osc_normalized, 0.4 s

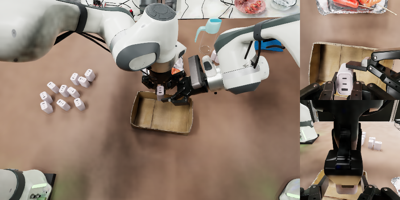R 360 -8 167, -3 90 -43, 100 3 -1, 64. L 366 5 172, -1 0 -100, 1 -100 0, 29. Camera 7 0 782, 46 7 -89, 4 -100 -5

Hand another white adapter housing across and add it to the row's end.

[0.001, 0.007, 0.000, -0.001, 0.004, 0.003, 0.44, 0.001, -0.001, 0.005, 0.000, 0.000, 0.000, 1.00]
